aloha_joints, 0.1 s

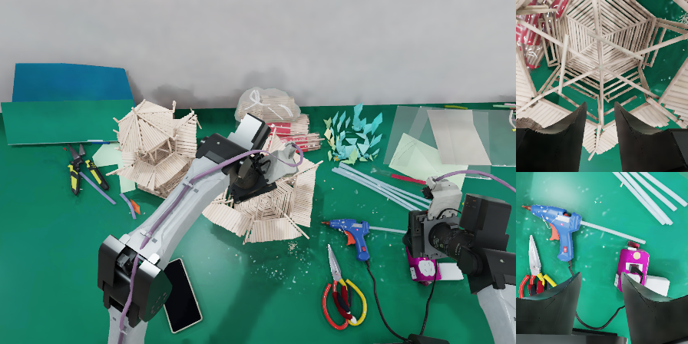R joints -11 61 50 -45 -11 -15, 253 -337 151, 57 8 -81, 12 -99 -1, 50. L joints -34 123 117 -66 9 39, 381 52 138, 15 -30 -94, -95 -29 -6, 35. Camera 67 39 889, 44 -3 -90, -3 -100 1
[-0.586, 2.152, 2.037, -1.161, 0.163, 0.675, 0.40, -0.200, 1.071, 0.872, -0.778, -0.193, -0.261, 0.58]

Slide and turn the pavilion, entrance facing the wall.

[-0.587, 2.202, 2.076, -1.192, 0.158, 0.668, 0.39, -0.200, 1.071, 0.872, -0.778, -0.193, -0.261, 0.58]
